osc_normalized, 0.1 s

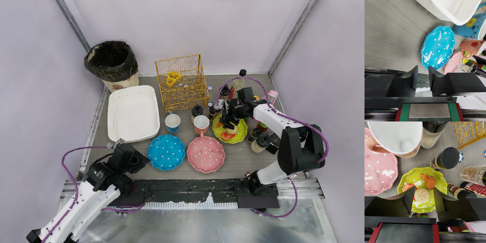R 326 -196 83, 27 54 -80, 95 -28 13, 52. L 113 215 79, 56 -21 -80, 48 -71 52, 30. Camera -119 17 849, 51 2 -86, -1 -100 -3

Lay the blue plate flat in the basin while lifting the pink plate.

[-0.041, -0.004, -0.003, 0.003, 0.057, -0.093, -0.21, 0.004, 0.004, 0.000, -0.003, 0.001, 0.006, 0.34]
